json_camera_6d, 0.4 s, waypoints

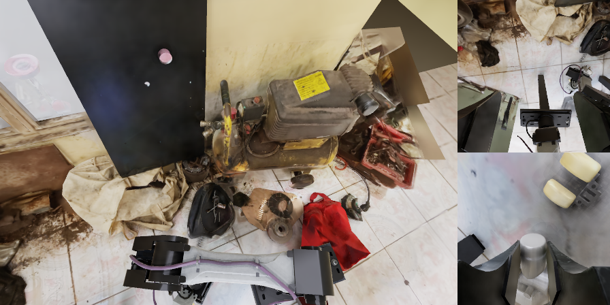R -78 475 856, 16 77 62, -90 -15 41, 29. L -364 -35 241, -26 1 97, 95 -18 26, 87. Camera 1014, 14 -47 -87
{"right": {"position": [-0.078, 0.475, 0.856], "rotation": [-0.410, 0.622, -0.667, -0.898, -0.147, 0.415], "gripper": 0.029}, "left": {"position": [-0.364, -0.035, 0.241], "rotation": [-0.181, -0.983, -0.040, 0.948, -0.185, 0.257], "gripper": 0.087}}

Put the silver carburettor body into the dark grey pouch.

{"right": {"position": [-0.101, 0.462, 0.836], "rotation": [-0.395, 0.616, -0.681, -0.912, -0.173, 0.373], "gripper": 0.000}, "left": {"position": [-0.363, -0.035, 0.240], "rotation": [-0.181, -0.983, -0.040, 0.948, -0.185, 0.257], "gripper": 0.087}}
